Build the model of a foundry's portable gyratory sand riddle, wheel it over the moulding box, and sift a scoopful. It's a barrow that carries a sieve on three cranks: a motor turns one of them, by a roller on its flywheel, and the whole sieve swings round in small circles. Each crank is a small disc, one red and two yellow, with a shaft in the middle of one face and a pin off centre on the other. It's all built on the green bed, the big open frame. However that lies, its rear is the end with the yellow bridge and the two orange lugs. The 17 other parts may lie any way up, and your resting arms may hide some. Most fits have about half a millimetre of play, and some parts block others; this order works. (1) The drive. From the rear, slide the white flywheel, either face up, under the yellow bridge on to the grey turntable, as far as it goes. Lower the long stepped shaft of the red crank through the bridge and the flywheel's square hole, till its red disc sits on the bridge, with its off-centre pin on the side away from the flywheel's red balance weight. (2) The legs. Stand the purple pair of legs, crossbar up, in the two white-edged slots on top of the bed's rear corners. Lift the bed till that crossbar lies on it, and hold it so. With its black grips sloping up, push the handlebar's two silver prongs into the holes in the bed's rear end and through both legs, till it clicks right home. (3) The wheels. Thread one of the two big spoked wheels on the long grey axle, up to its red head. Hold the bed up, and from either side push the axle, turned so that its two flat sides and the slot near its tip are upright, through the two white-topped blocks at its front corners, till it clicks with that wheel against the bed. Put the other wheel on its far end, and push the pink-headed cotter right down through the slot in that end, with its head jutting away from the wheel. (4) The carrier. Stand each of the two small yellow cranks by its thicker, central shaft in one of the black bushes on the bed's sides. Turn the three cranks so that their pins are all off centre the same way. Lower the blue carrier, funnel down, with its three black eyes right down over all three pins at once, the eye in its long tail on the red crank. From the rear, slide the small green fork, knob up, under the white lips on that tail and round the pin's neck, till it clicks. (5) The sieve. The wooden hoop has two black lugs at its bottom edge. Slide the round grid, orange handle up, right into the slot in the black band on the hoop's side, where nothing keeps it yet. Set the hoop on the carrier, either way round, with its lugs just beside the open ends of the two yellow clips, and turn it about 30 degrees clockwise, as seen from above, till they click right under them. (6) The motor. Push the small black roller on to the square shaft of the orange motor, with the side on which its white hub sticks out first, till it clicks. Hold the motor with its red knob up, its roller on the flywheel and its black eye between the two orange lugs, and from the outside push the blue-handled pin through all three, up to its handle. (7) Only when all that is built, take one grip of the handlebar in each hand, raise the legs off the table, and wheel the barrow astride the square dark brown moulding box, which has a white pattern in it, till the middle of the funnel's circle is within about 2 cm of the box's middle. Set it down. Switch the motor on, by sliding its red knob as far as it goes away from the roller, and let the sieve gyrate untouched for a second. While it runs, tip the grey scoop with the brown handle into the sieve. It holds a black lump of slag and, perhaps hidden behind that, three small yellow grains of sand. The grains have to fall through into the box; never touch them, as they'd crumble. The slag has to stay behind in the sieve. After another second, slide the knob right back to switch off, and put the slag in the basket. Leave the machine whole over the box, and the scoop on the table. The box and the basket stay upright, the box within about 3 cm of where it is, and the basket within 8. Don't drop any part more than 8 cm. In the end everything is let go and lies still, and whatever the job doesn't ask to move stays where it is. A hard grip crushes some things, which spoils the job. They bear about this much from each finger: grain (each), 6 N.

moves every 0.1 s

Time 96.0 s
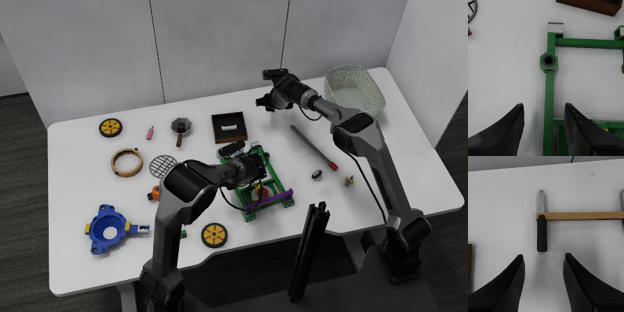C555 R532795509493587548599499514036 L498793438479588544591501541037

L503508501501503501500
L503508501
L503508501
L503508500
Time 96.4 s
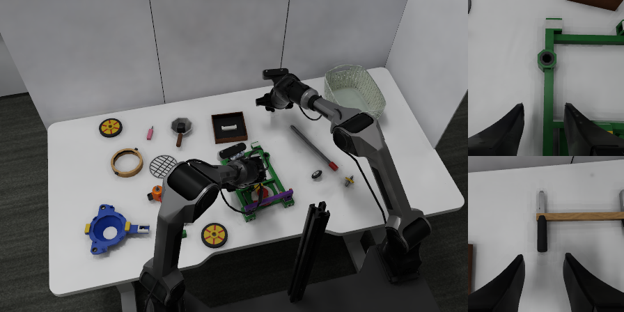C555 R532795509493587549599499514036 L498796438480587544592501540037

L503506500
L503502500
L503500500
L502499500
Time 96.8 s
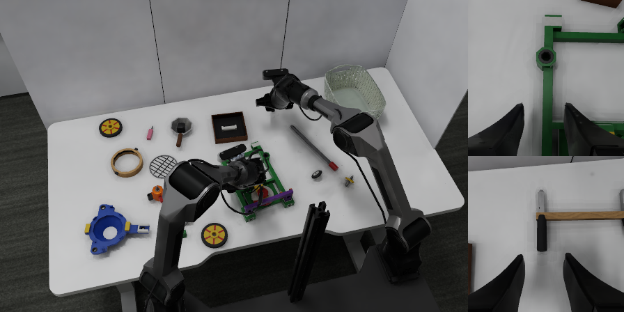C555 R532795509494587548599499514036 L499797438480587544592501540037

L502499500
L502500500
L502499500
hold
hold
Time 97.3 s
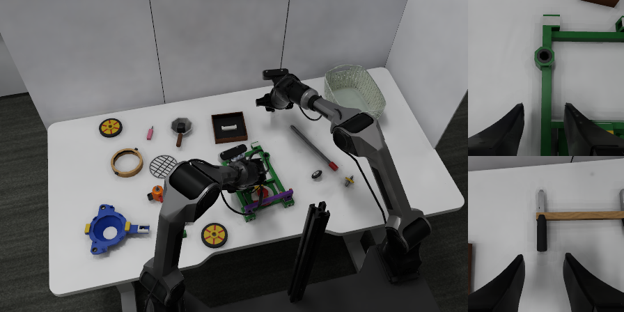C555 R532795509494587548599499514036 L499798438480587545592501539037

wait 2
R498510506 L499509505501501500500
R496519511 L498518510
R496525515 L496523513
R497528516 L495524513
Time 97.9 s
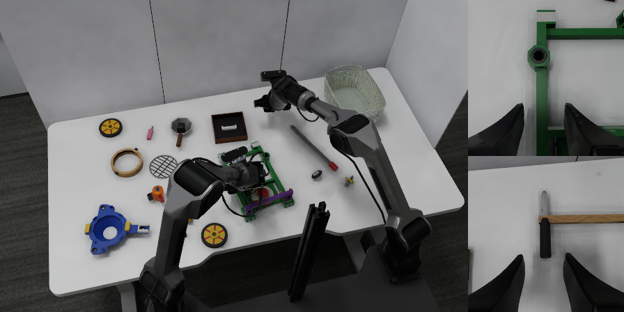C555 R530799511494587548599499514036 L499803440482587546593500537037

R498524513 L495518511
R500518512 L495513510
R500512510 L497509509
R500509509 L498506508
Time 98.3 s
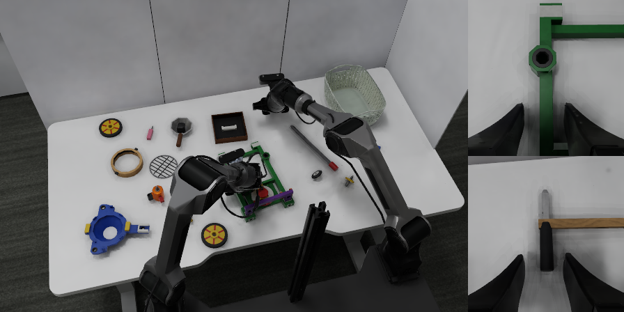C555 R530804513494587548599499514036 L498808442481587545593501537037

R500507506 L499503506
R500506505 L499500505
R501505504 L499499505
R501504504 L499499505
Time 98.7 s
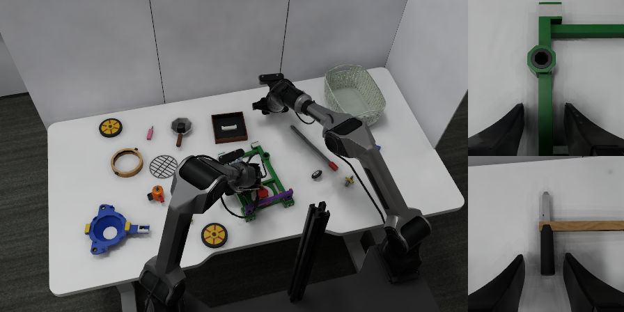C555 R530805514494587549599499515036 L498808443481587545593501537037

R501504503 L499499505
R501504503 L499499503
R501504503 L499500502
R500503502500499501495 L500500501500500500494
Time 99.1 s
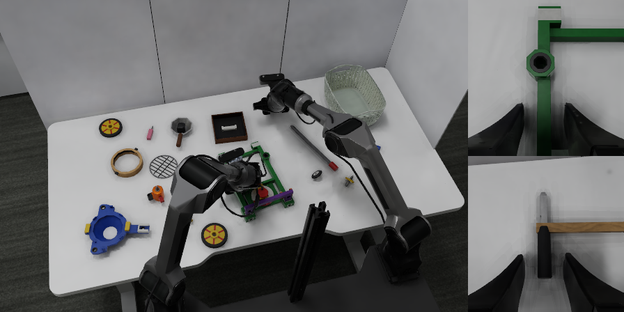C555 R530806515494587548599499515035 L497808444481587546593500538036

R499501501500499502495 L500500500500501500494
hold
hold
R500501498
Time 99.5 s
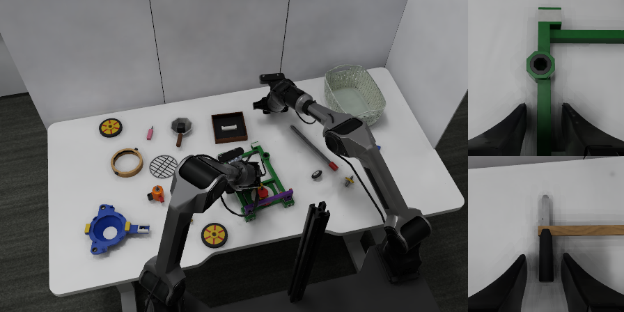C555 R530806515492587549599500515032 L497808444481587546593500538032

R501501498
R500500499500500499468 L500500499500500500468
R500499499500500500468 L500500499500500500468
R500497500500500500484 L499500499500500500484
